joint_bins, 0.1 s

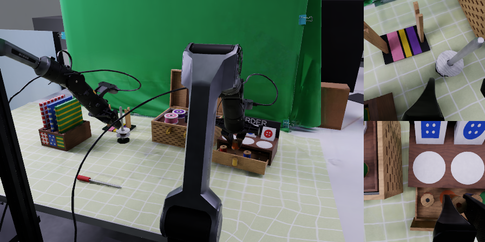R joints 3 111 -75 -5 35 13, 453 -297 71, 40 -5 -92, -13 -99 -1, 21. L joints -22 105 -65 3 20 -3, 421 131 89, 53 -20 -82, -37 -93 -1, 65. Camera -370 -413 490, 87 31 -39, 34 -94 0

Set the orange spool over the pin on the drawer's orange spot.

128 128 128 128 128 128 0 128 128 128 128 128 128 167
